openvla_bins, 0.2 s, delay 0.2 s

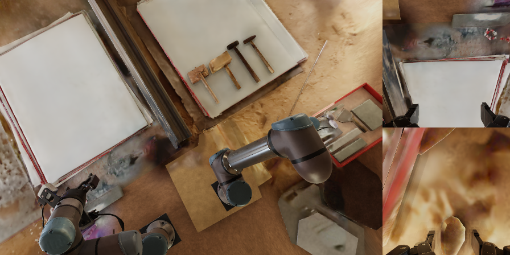R 594 66 1412, 8 26 96, -55 82 -17, 53. L -407 201 868, -25 -24 94, -86 51 -10, 87. Camera 1408, 0 -18 -98

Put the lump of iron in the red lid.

128 128 129 128 128 128 157 128 128 128 128 128 128 254
